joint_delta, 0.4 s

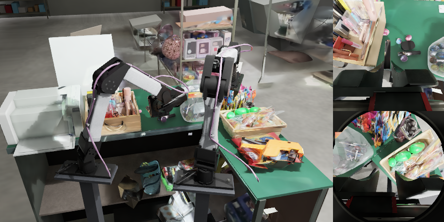R joints -13 97 90 -53 2 3, 380 -323 186, 48 -14 -87, -29 -96 0, 51. L joints -50 111 73 -37 -63 -69, 349 26 87, 76 48 -44, 51 -86 -6, 21. Camera -804 -187 771, 86 11 -50, 13 -99 0

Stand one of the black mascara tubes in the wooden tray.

R609416383565511515501 L540394563399573418479
